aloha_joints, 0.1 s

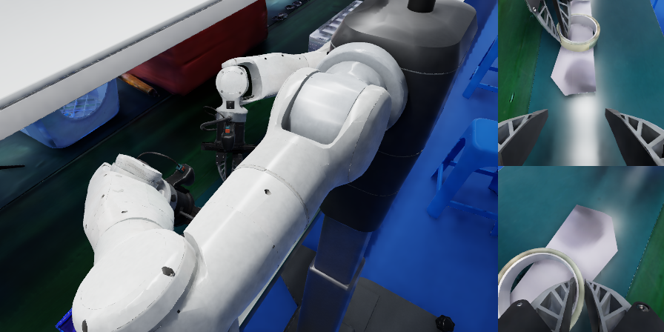R joints -49 -60 26 -97 -7 22 75, 295 36 40, -26 46 -85, 87 50 1, 8. L joints 90 -2 -62 -119 -28 10 -50, 260 202 92, -1 -57 -82, -100 0 1, 60. Camera -120 550 724, 41 -59 -69, -83 -56 0
[1.579, -0.039, -1.083, -2.079, -0.484, 0.183, -0.880, 0.75, -0.852, -1.039, 0.461, -1.691, -0.129, 0.376, 1.306, 0.11]

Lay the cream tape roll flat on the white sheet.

[1.579, -0.039, -1.083, -2.079, -0.484, 0.183, -0.880, 0.75, -0.836, -1.036, 0.427, -1.675, -0.100, 0.362, 1.283, 0.27]
